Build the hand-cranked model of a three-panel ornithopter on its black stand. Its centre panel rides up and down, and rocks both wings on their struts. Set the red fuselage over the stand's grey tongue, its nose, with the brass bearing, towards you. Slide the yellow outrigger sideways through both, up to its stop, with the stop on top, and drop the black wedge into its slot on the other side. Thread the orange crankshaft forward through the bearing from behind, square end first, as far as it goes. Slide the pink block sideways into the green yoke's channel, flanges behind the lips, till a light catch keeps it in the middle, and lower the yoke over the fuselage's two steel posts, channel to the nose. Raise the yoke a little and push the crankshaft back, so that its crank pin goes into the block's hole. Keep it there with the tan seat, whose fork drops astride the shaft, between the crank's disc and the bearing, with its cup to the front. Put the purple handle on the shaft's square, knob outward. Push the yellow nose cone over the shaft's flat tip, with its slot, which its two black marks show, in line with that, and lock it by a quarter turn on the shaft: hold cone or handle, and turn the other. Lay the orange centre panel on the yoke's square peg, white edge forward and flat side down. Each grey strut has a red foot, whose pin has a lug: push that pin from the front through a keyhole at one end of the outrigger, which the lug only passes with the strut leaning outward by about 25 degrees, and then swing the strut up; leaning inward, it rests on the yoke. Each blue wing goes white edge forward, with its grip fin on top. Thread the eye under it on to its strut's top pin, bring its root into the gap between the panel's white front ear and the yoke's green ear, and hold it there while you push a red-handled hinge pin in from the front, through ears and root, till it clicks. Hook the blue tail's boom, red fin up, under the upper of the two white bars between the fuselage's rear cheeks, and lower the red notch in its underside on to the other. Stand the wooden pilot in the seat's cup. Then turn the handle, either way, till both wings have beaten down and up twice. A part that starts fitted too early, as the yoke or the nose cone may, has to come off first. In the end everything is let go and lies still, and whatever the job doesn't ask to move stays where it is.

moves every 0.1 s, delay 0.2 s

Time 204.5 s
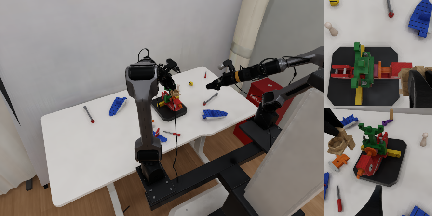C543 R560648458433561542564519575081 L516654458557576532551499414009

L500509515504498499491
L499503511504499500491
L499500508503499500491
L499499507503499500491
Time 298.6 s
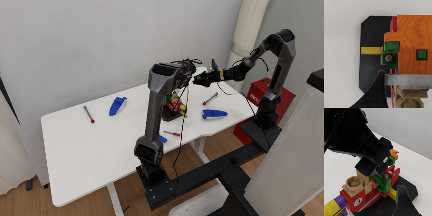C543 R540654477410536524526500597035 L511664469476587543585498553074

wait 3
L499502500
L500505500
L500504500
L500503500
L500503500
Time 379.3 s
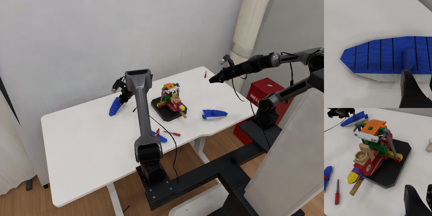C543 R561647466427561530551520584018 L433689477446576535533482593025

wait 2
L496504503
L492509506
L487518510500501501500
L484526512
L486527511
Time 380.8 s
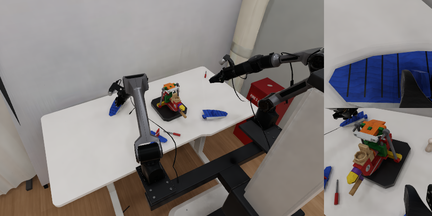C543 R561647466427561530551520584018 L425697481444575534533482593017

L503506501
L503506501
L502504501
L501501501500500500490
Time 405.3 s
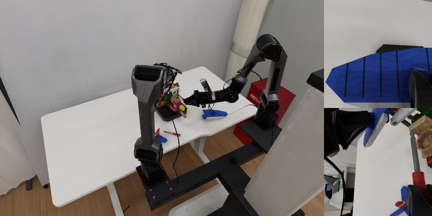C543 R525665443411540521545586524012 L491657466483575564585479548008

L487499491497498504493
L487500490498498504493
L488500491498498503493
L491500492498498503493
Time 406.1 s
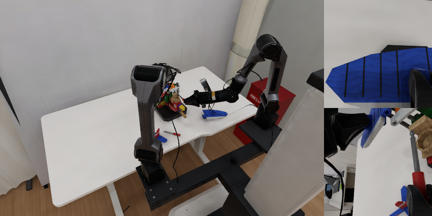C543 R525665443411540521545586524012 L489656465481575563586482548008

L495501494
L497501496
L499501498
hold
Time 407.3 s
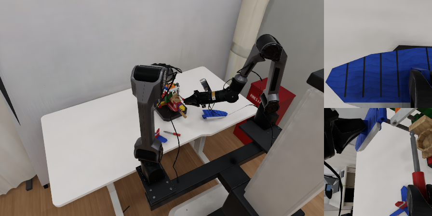C543 R525665443411540521545586524012 L486655462471576558586494551008

L505500504498501503493
L504501505
L504501505
L503501506
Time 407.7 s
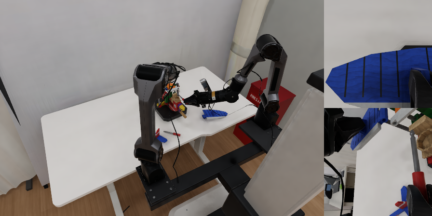C543 R525665443411540521545586524012 L486655463467576556586500552008

L502501506
L502501506
L501501506
L503500506498500503493
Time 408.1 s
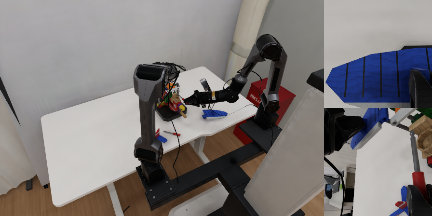C543 R525665443411540521545586524012 L487655463467576556586500551008

L504500506497501505493
L504500506496500507493
L503499505495500508493
L503499504495500509493
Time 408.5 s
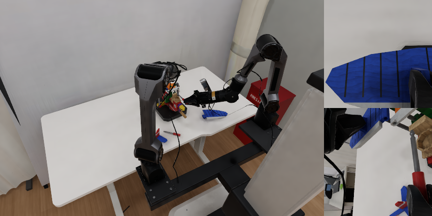C543 R525665443411540521545586524012 L487655464464576554586505550008

L503500504494500509493
L502500503496500507493
L501501503498500504493
L501501503
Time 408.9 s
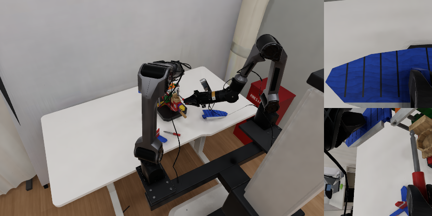C543 R525665443411540521545586524012 L488654464457575550585516550008

L502501504
L502501504
L502501504
L502501503
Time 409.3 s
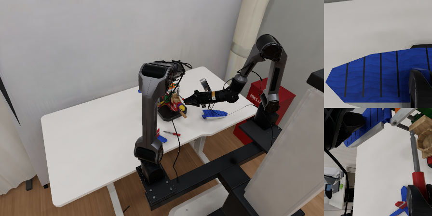C543 R525665443411540521545586524012 L488654464456575549585517550008

L502501503
L501501503
L501501502
hold
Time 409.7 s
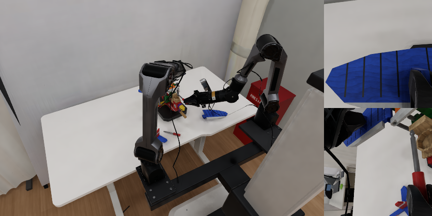C543 R525665443411540521545586524012 L488654464456575549585518550008

hold
L502500502498500502493
L505500502497500505493
L506500502497500506493
L505501501496499506493
L504500501495499507493
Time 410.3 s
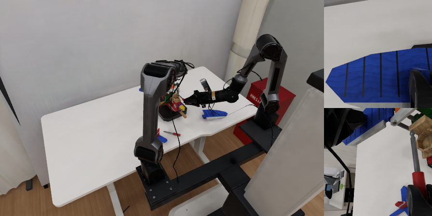C543 R525665443411540521545586524012 L490654465453574547584523549008

L504501502496500505493
L504501501498500502493
L503501500
L502502500
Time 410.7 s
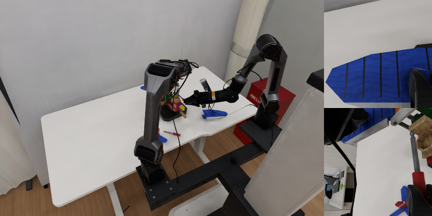C543 R525665443411540521545586524012 L491654466447573544582530548008

L502501500
L502501500
L502501500
L502501500
L502501500
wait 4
R496495500
R493489500
R485487499501501500490
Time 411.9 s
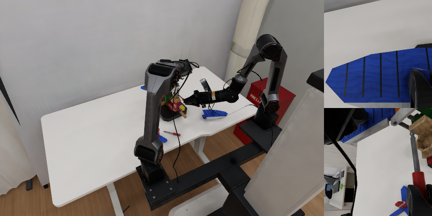C543 R525665443411541521545586524012 L491654466447573544582530548008

R479487498501502501490
R478499501
R480511504
R487515505
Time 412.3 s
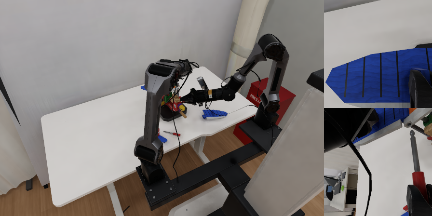C543 R519661443411539523544587523012 L491654466447573544582530548008

R492509507
R495502505
R497500503
R498500502
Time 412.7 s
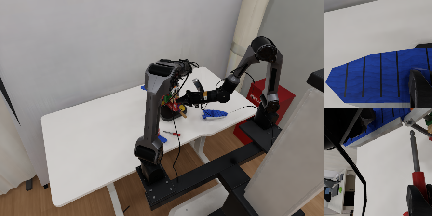C543 R516665444412541523545586523012 L491654466447573544582530548008

R499499501
R499499501
hold
hold
hold
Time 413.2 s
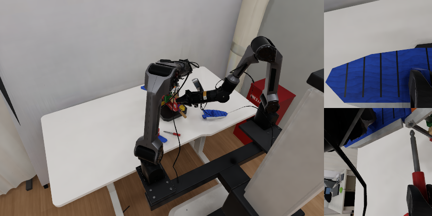C543 R516665444411540523545586523012 L491654466447573544582530549008

hold
hold
R499500502
R499500504
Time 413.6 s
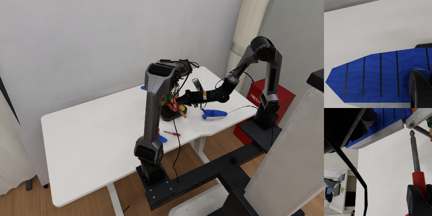C543 R515665444411540523544586523012 L491654466447573544582530549008

R499500504
R499501503
R499501503
R499501503
R499502503
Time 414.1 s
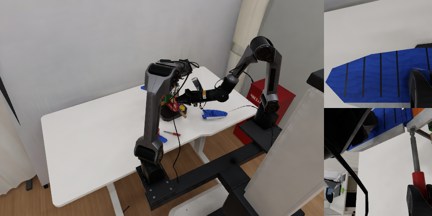C543 R515664446411539523544587523012 L491654466447573544582530549008

R499502503
R499500504498502503490
R500498505497503507490
R500497505496503509490
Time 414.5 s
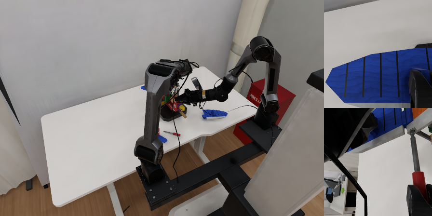C543 R514665447410538523543588522012 L491654466447573544582530549008

R501496506495502511490
R501497506498501505490
R500498506500500500490
R499500505504499494490
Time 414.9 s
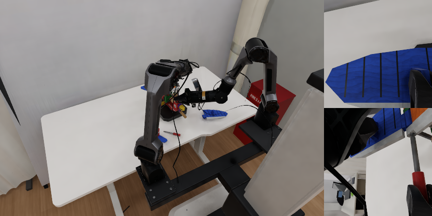C543 R513665447408532522536592518012 L491654466447573544582530549008

R498501504506499489490
R498501504508500486490
R499501502508500485490
R499499504506501489490
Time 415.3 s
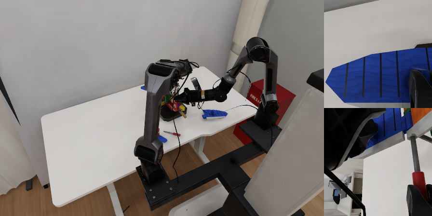C543 R513665448410538523543587523012 L491654466447573544582530549008

R499497504504502492490
R499496505502502498490
R499495506500503503490
R499494507496503508490
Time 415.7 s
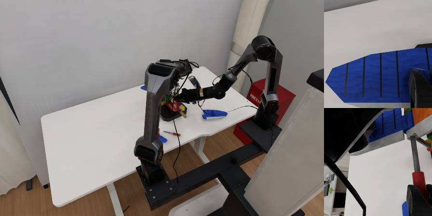C543 R513665449415546525552581528012 L491654466447573544582530549008

R499495507494502512490
R499496507493501514490
R498497507493501514490
R498499507494500511490
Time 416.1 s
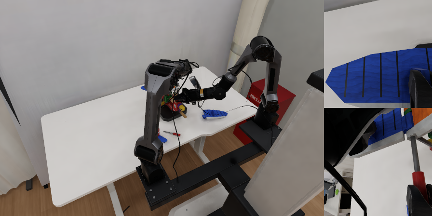C543 R513665449411539523544587523012 L491654466447573544582530549008

R497500506495500508490
R498499507500501501490
R499498508503503495490
R499498507505503492490
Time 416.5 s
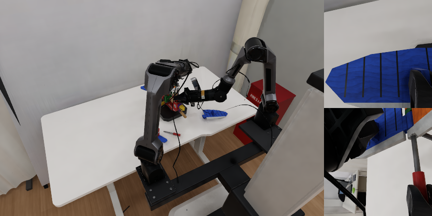C543 R512665448407532519536591519012 L491654466447573544582530549008

R499497507505503492490
R499497507503503495490
R499497507501503498490
R499497507501503500490
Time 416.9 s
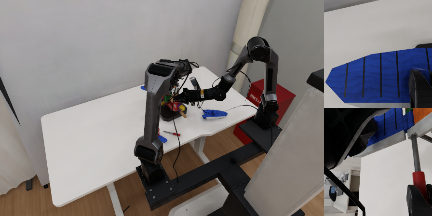C543 R512665448410538521543587524012 L491654466447573544582530549008

R499497508500503500490
R499497507
R499497507
R499497507
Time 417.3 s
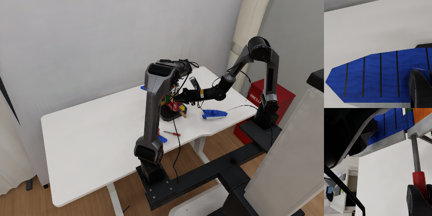C543 R512665448410539521544587524012 L491654466447573544582530549008

R499497507
R499497507
R499497507
R500497507
R500497507
R499497507
R500498504
R501498501500502500490
R501499500
R502499500
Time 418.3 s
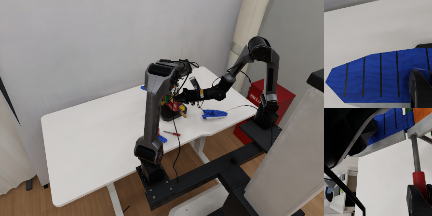C543 R512665448411539522544587524012 L491654466447573544582530549008

R503496502503502496490
R503493505506503492490
R503494505507503490490
R502494505506503492490
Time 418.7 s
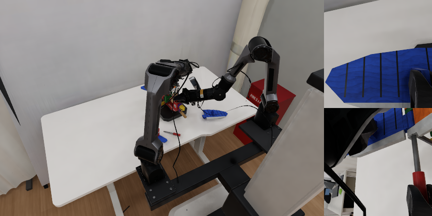C543 R513665448413543524548584526012 L491654466447573544582530549008

R501495505503502498490
R500497505499500503490
R499497505495500509490
R498499505492499513490
